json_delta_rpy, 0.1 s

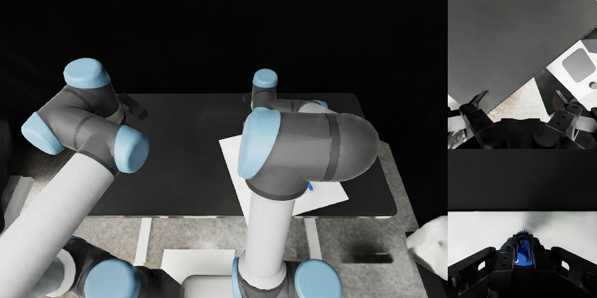R 572 -155 53, 0 0 -100, 28 -96 0, 14. L 326 253 288, -4 2 -100, -66 -75 1, 85. Camera -81 -32 942, 54 1 -84, 0 -100 -1

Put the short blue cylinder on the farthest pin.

{"right": {"position": {"x": 0.0, "y": 0.0, "z": -0.8}, "grip": 0.00}}
